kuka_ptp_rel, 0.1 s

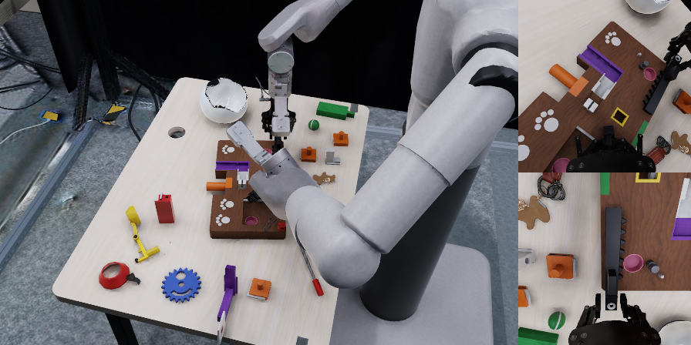R joints 58 34 -97 -83 -4 37 55, 367 -172 45, 0 -1 -100, 97 24 -1, 30. L joints -41 41 87 -94 -78 26 15, 361 33 42, 30 -50 -81, -61 -75 24, 0. Camera 167 853 984, 17 -67 -72, -97 -24 0

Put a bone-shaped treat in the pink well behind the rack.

R: PTP_REL {A1 0.02, A2 0.04, A3 0.03, A4 -0.10, A5 0.03, A6 0.08, A7 0.01}
R: GRIP(30.9)
